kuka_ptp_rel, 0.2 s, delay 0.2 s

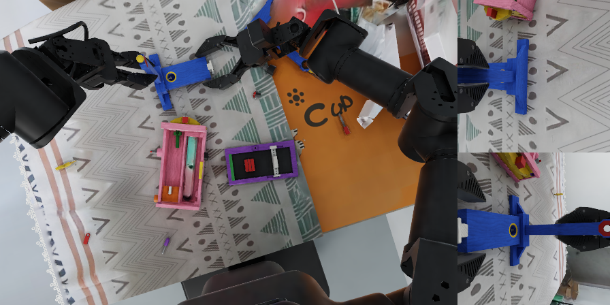R joints -54 -43 86 -63 -52 -19 54, 490 -61 24, 3 90 -43, 100 -4 -2, 72. L joints -109 35 -120 -94 -116 -29 39, 498 60 113, -2 -50 -87, 100 -3 -1, 20. Camera 271 -55 808, -1 -1 -100, -31 -95 1

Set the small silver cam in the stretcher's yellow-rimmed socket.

R: PTP_REL {A1 -0.08, A2 -0.50, A3 -0.10, A4 -0.04, A5 -0.19, A6 -0.10, A7 0.50}
R: GRIP(72.2)
L: GRIP(0.0)
